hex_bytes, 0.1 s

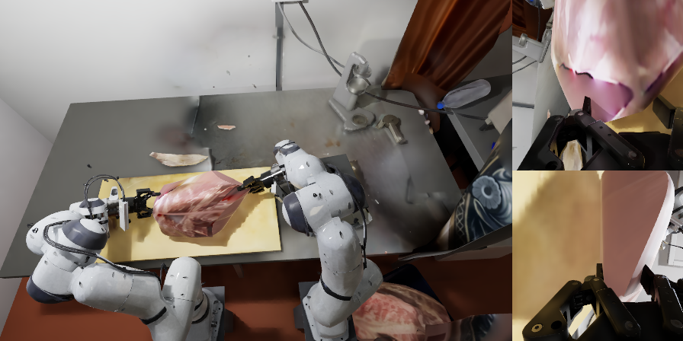R -96 1111 550, -90 36 -23, -35 -93 -8, 47. L -479 1140 515, 84 43 33, -17 79 -59, 76. Camera 1253, -2 86 51, 100 3 0

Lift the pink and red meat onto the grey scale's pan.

82A83D71F7FD7DB804E8B8797588727F081B81A977
